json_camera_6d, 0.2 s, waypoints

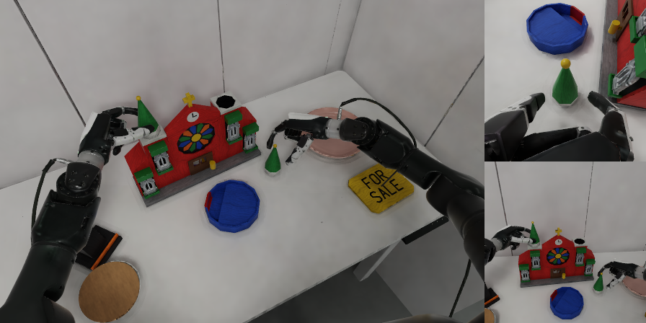R 101 -22 929, -54 79 29, -66 -61 45, 58, tips -11 111 179, -9 191 179, -9 118 108, -35 125 113, -59 129 105. L -216 -90 761, 83 -24 50, -49 -73 48, 36, tips 8 121 181, 8 179 179, 12 122 112, 39 125 116, 64 129 106. Camera 789, 0 -60 -80
{"right": {"position": [0.101, -0.022, 0.929], "rotation": [-0.529, -0.050, -0.847, -0.658, -0.606, 0.447], "gripper": 0.058, "thumb": [-0.011, 0.111, 0.179], "index": [-0.009, 0.191, 0.179], "middle": [-0.009, 0.118, 0.108], "ring": [-0.035, 0.125, 0.113], "little": [-0.059, 0.129, 0.105]}, "left": {"position": [-0.216, -0.090, 0.761], "rotation": [-0.246, 0.645, 0.724, -0.493, -0.726, 0.480], "gripper": 0.036, "thumb": [0.008, 0.121, 0.181], "index": [0.008, 0.179, 0.179], "middle": [0.012, 0.122, 0.112], "ring": [0.039, 0.125, 0.116], "little": [0.064, 0.129, 0.106]}}

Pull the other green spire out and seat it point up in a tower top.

{"right": {"position": [0.101, -0.022, 0.929], "rotation": [-0.529, -0.050, -0.847, -0.658, -0.606, 0.447], "gripper": 0.058, "thumb": [-0.010, 0.111, 0.179], "index": [-0.009, 0.190, 0.179], "middle": [-0.009, 0.118, 0.108], "ring": [-0.035, 0.125, 0.113], "little": [-0.059, 0.129, 0.105]}, "left": {"position": [-0.216, -0.087, 0.760], "rotation": [-0.276, 0.615, 0.738, -0.499, -0.748, 0.437], "gripper": 0.016, "thumb": [0.008, 0.120, 0.181], "index": [0.008, 0.180, 0.179], "middle": [0.012, 0.122, 0.112], "ring": [0.039, 0.125, 0.116], "little": [0.064, 0.129, 0.106]}}
